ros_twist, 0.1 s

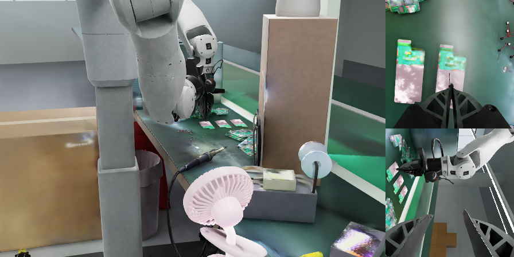R 221 -54 219, 49 87 -1, 1 1 100, 47. L 303 208 25, 2 -14 -99, -99 -11 0, 2. Camera -35 -1157 450, 20 93 -31, 98 -21 0

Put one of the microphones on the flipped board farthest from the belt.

right_twist: {linear: {x: 0.000, y: 0.000, z: 0.000}, angular: {x: 0.00, y: 0.00, z: 0.00}}
right_gripper: {position: 0.047}
left_twist: {linear: {x: 0.001, y: 0.001, z: -0.032}, angular: {x: 0.00, y: 0.00, z: 0.00}}
left_gripper: {position: 0.000}
